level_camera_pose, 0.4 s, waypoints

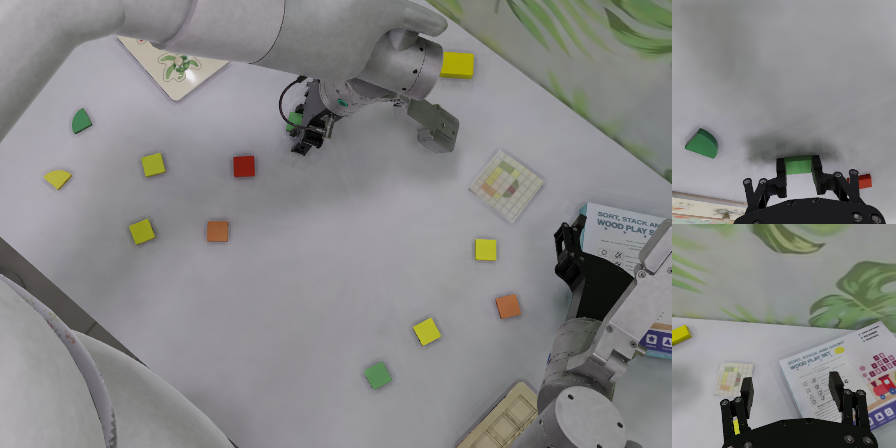R 273 811 160, 38 57 72, 87 3 -49, 71. L -41 989 357, -37 93 9, -21 1 -98, 24. Camera 1004, 0 98 22, 100 0 0
R568703290538557572587503451071 L490747339463593509479501402024

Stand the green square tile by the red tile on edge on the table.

L489741336482598501473496404017
